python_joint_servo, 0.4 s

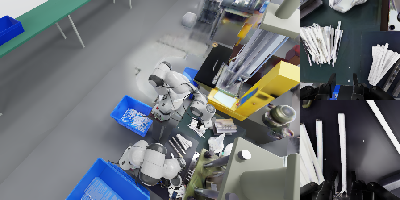R joints -15 16 27 -158 44 185 120, 407 -244 77, 18 10 -98, -41 91 1, 26. L joints 0 -33 -6 -160 -3 129 -4, 350 252 290, 3 1 -100, 0 -100 -1, 33. Camera 191 -369 1555, -26 43 -87, 86 51 0
right.servo_j([-0.268, 0.284, 0.465, -2.753, 0.772, 3.232, 2.094])
right.gripper.move(0.026)
left.servo_j([-0.002, -0.569, -0.097, -2.795, -0.051, 2.257, -0.068])
left.gripper.move(0.033)

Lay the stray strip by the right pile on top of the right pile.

right.servo_j([-0.268, 0.285, 0.463, -2.752, 0.773, 3.232, 2.092])
right.gripper.move(0.000)
